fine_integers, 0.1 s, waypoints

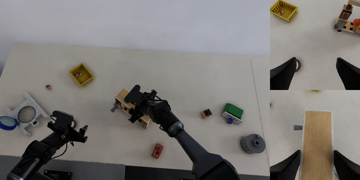R 339 -29 157, 33 41 -85, 82 -57 4, 63. L 235 217 162, 58 -20 -79, -33 -95 0, 76. Camera 71 -36 966, 39 2 -92, 6 -100 0
33945,-2885,15740,-25023,-13214,-7341,6320,23469,21659,16198,28376,-4785,9741,7588

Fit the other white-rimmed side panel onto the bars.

34086,-2821,14587,-25048,-13097,-7097,2257,23473,21668,16205,28340,-4695,9727,7606
